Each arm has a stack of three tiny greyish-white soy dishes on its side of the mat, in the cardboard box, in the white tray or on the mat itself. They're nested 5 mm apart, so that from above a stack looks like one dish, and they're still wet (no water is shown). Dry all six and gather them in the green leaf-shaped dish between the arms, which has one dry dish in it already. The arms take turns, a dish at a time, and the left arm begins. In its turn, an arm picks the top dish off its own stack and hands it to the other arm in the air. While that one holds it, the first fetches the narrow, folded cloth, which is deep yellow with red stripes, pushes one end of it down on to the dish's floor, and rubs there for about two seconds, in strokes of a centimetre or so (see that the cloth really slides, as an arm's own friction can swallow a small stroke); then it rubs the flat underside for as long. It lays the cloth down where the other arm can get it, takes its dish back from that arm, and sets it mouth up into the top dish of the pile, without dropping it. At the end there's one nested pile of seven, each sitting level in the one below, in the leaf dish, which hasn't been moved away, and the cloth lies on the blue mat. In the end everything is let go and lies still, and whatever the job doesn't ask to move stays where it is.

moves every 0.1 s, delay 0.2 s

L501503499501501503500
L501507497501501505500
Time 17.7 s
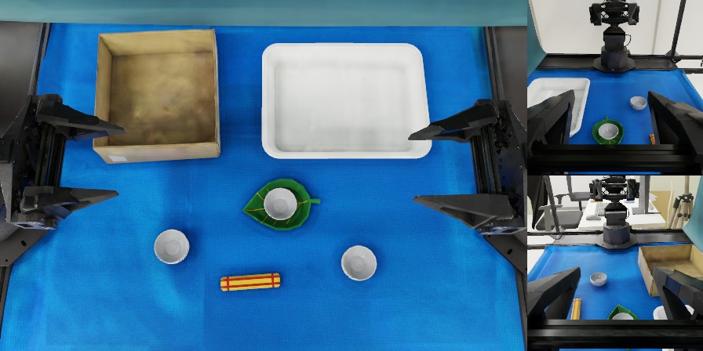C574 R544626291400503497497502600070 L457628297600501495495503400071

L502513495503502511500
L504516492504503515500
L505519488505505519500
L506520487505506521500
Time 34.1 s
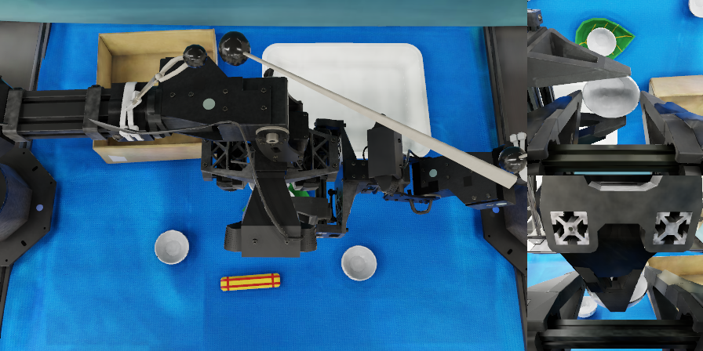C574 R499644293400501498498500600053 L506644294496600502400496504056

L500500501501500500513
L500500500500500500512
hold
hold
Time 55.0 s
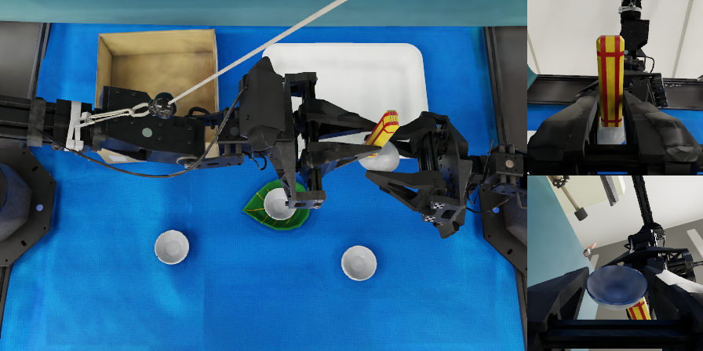C574 R534645299401498517484475404053 L533626303600506500499504400021

R500507498502499497490 L509511501
R500508498501499497490 L508510500
R500507499501499497490 L506509501
R500507499 L505510500
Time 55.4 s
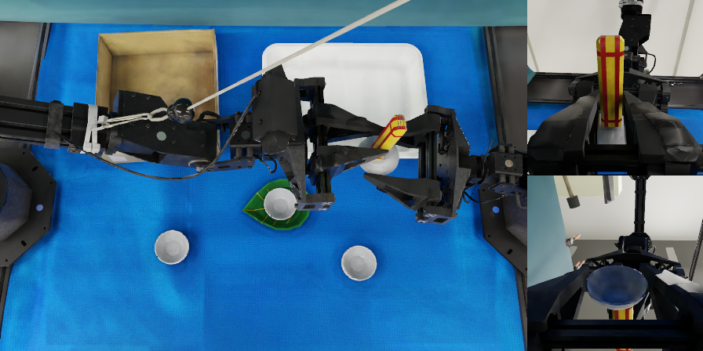C574 R534645300402497517483495402053 L535629303600507500500503400021

R501506500 L504512500
R501505500 L503511500
R501504501 L503509501
R501503500 L502508501
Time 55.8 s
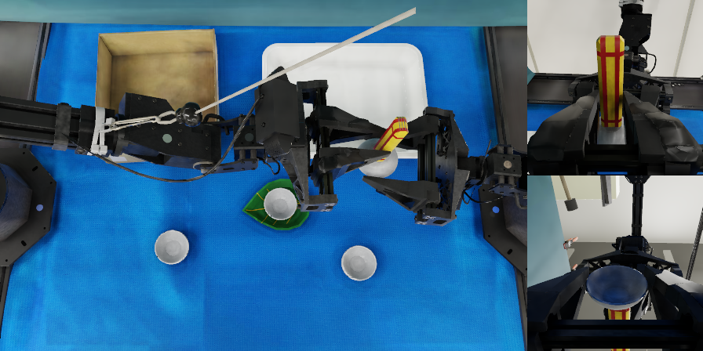C574 R534646299401498516484496401053 L536630303600506500500503400021

L502507501
L502508500
L502508500
L501506500
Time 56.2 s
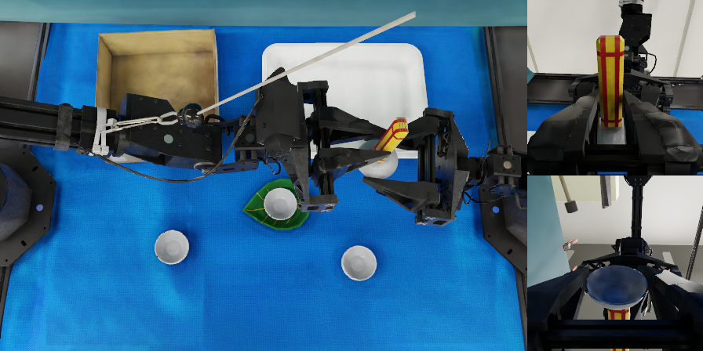C574 R534647299401499516484497401053 L536631303600506500500503400021

L501504500
L501504500
L500504500
R499497500 L501502500
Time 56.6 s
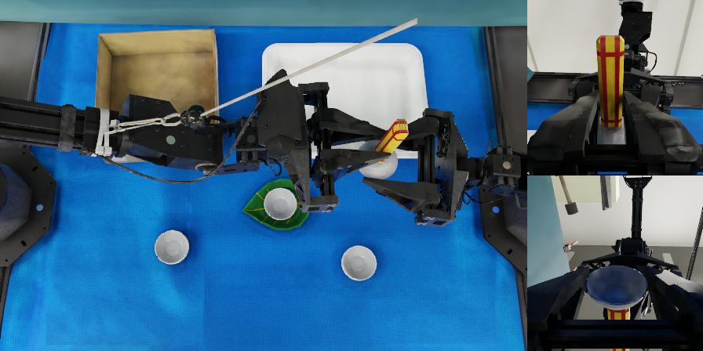C574 R534648299401500516484497401053 L537632303600506500500503400021

R499497500 L501503500
R499497500 L500502500
R499496500 L500502500
R499497500
R499498500
R499497500
R499496500
R499498500
R499498500
R499498500 L500503500
R499497499
R499497500 L500500500
R499498500 L499500500
L503499500
R499498500 L506499500
R500498499 L502501500
L496501499
L492501499
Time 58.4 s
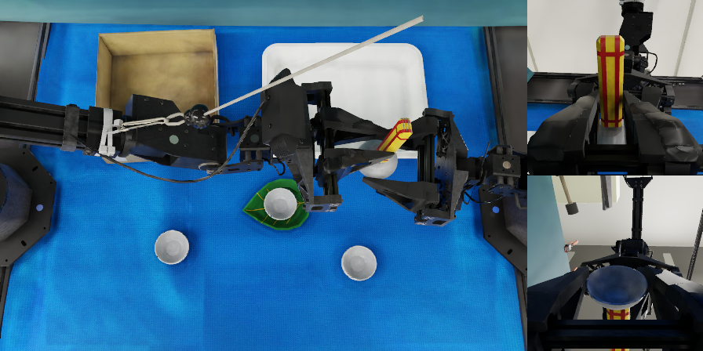C574 R534647299401500516484496401053 L537631303600506500500503400021

L489502499
L494501499
L500502499
L505503499
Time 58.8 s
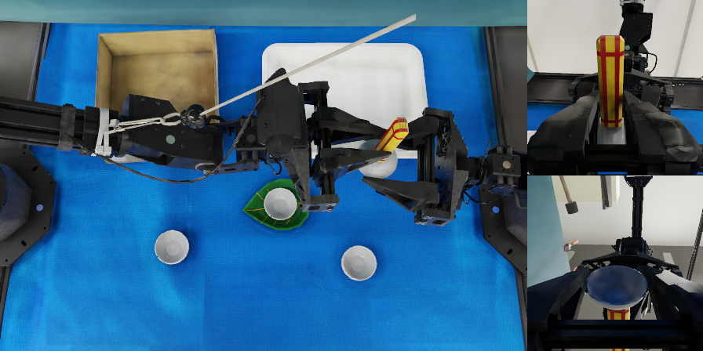C574 R534647299401499516484496401053 L536631303600505500500503400021

L508502500
L503504499
L496503499
L491504499
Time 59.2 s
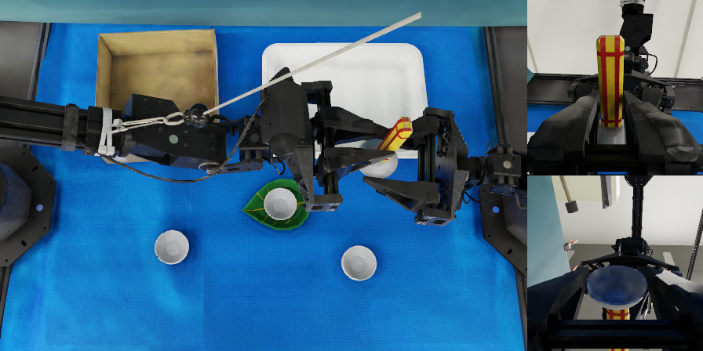C574 R534647299401499516484497401053 L538631303600505500500503400021

L488503499
L494503499
L501502499
R501502500 L505502499
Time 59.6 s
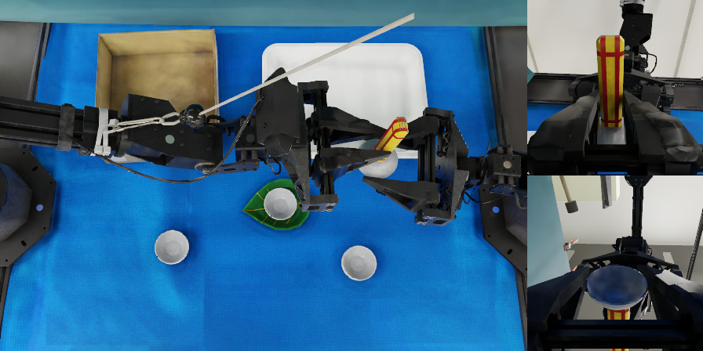C574 R534647299401499516484497401053 L536631303600505500500503400021

L508504500
L503503499
L496503499
L492504499
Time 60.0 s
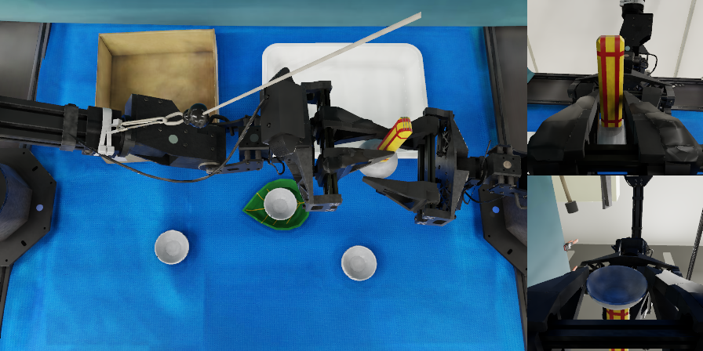C574 R534647299401499516484497401053 L537631303600505500500503400021

L489503499
L485495497500500506490
L482487495499501511490
L474489486498502515490
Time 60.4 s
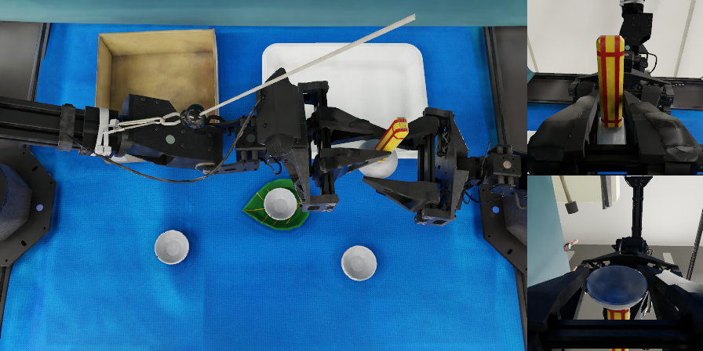C574 R534647299401499516484497401053 L536631303600506500500503400021

L468491477496504517490
R500504500 L473491476496504512490
R500505500484500500490 L473498476497504511490
R499504500469500502490 L472506477497504513490
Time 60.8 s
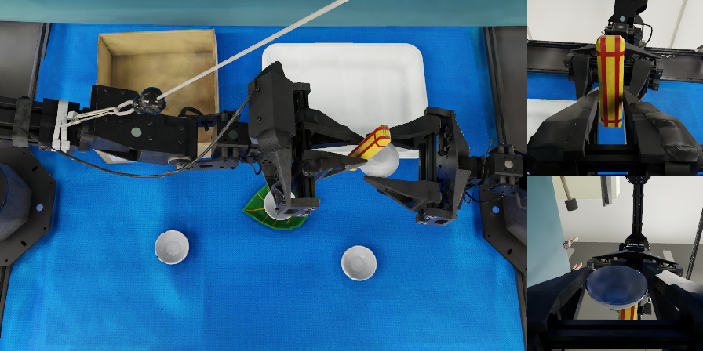C574 R534646299401498516484497401053 L528631300596526498498498400021

R499503500471500503490 L476506481497503511490
R500503500466500503490 L477508480497503511490
R500503499456500505490 L475512479497503513490
R500503499461500504490 L478510482498503511490
